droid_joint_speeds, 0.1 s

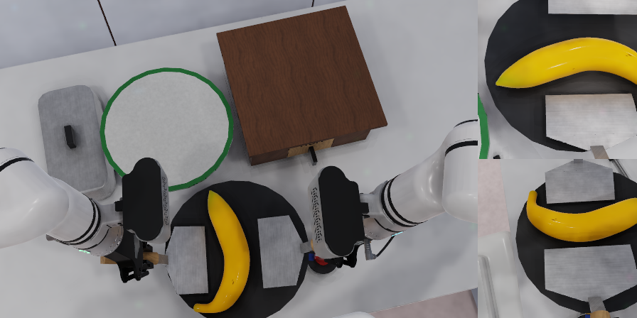R joints 31 87 -106 -121 -110 -98 164, 238 -131 185, 5 30 -95, 98 -18 -1, 18. L joints -60 -73 142 89 86 69 -137, 288 122 153, -9 -22 -97, -99 14 6, 18. Camera 109 27 1024, 32 -8 -94, -25 -97 0

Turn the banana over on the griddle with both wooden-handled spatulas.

[0.04, 0.09, -0.13, 0.00, -0.13, -0.01, 0.12, 1.00, 0.00, 0.00, 0.00, 0.00, 0.00, 0.00, 0.00, 1.00]
